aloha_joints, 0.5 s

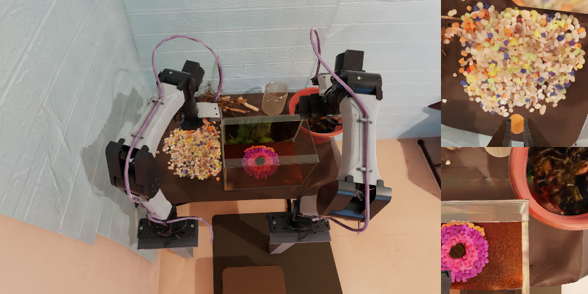R joints -12 75 89 -79 -6 -12, 274 -270 310, 44 1 -90, 2 -100 0, 90. L joints -21 91 91 -79 1 61, 295 117 236, 16 -7 -98, -98 -14 -15, 7. Camera -194 33 917, 50 0 -86, -4 -100 -2
[-0.361, 1.595, 1.586, -1.382, 0.011, 1.073, 0.08, -0.214, 1.304, 1.559, -1.381, -0.101, -0.202, 1.00]

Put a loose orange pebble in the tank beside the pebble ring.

[-0.794, 1.768, 1.842, -1.479, -0.004, 0.680, 0.04, -0.214, 1.304, 1.559, -1.381, -0.101, -0.202, 1.00]
